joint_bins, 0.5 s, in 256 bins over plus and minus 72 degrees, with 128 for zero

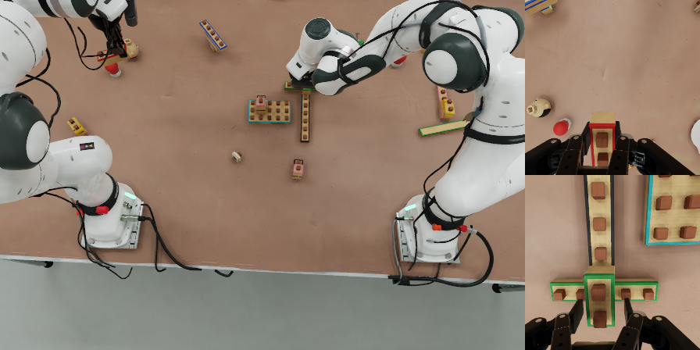R joints 27 31 13 -115 -33 152 -114, 498 -124 48, 22 0 -98, 0 100 0, 56. L joints 17 -29 -25 -141 -12 115 76, 400 462 300, 0 0 -100, -97 -25 0, 32. Camera -307 -3 1138, 36 2 -93, 5 -100 -1

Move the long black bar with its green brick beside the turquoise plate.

128 128 128 128 128 128 128 160 128 128 128 128 128 128 128 1
